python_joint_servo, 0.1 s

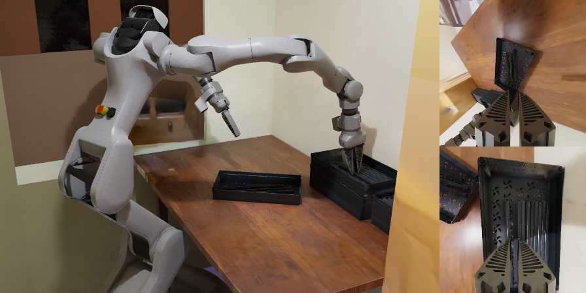R joints 57 -57 -142 -69 40 -24 46, 581 -529 136, 17 -8 -98, 87 -46 19, 19. L joints -17 47 72 -100 67 -63 -10, 468 -46 215, 1 -64 -77, 63 61 -49, 22. Base. Camera -1151 -1238 888, 74 58 -34, 62 -78 0
right.servo_j([0.995, -0.998, -2.473, -1.196, 0.699, -0.417, 0.803])
right.gripper.move(0.019)
left.servo_j([-0.295, 0.826, 1.252, -1.741, 1.166, -1.097, -0.181])
left.gripper.move(0.022)
base.move(0.000, 0.000, 0.000)

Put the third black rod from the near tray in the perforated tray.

right.servo_j([1.014, -1.011, -2.482, -1.228, 0.694, -0.432, 0.797])
right.gripper.move(0.020)
left.gripper.move(0.023)
